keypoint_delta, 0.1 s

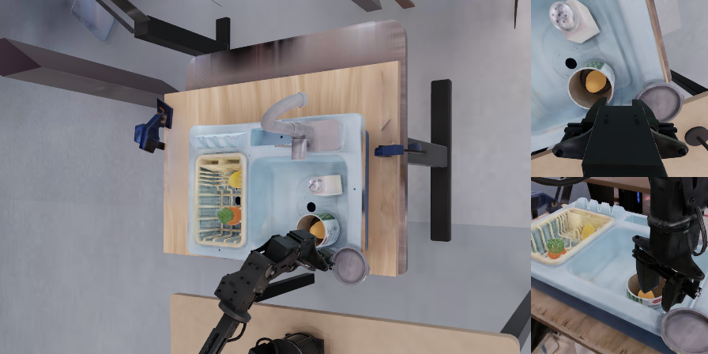R -395 710 -112, 1 100 -1, 93 -1 -37, 29. Camera 820, -58 82 2, 82 58 0

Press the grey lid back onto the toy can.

R505498491495500501506500504
